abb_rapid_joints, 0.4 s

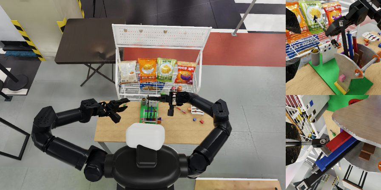R joints 92 -134 -69 -83 48 -24 -18, 534 -34 184, 25 85 -45, -33 52 79, 8. L joints 46 118 22 -124 7 -1 -1, 463 119 234, 48 -66 -58, -45 38 -81, 56. Camera -112 20 1347, 50 -1 -86, 0 -100 1
T_ROB_R: MoveAbsJ [92.4,-134.4,-68.5,-82.6,47.9,-24.2,-18.3], vmax, fine, tool0;
T_ROB_R: g_MoveTo 8.3;
T_ROB_L: MoveAbsJ [45.7,118.2,21.6,-124.4,6.5,-0.6,-0.8], vmax, fine, tool0;
T_ROB_L: g_MoveTo 55.5;

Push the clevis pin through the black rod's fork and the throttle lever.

T_ROB_R: MoveAbsJ [96.8,-140.7,-66.4,-71.4,45.6,-29.2,-23.4], vmax, fine, tool0;
T_ROB_R: g_MoveTo 0.0;
T_ROB_L: MoveAbsJ [54.4,121.4,25.7,-111.1,22.0,-14.7,-6.3], vmax, fine, tool0;
T_ROB_L: g_MoveTo 64.1;
